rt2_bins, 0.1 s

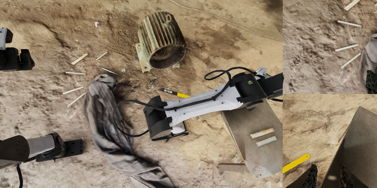R 57 -504 297, 29 -63 -72, -85 -51 11, 29. L 272 307 320, 46 0 -89, -1 -100 -1, 94. Camera -103 -22 778, 40 -16 -90, -18 -98 10

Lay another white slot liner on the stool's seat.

0 137 135 125 131 130 138 176 128 128 128 128 128 128 0
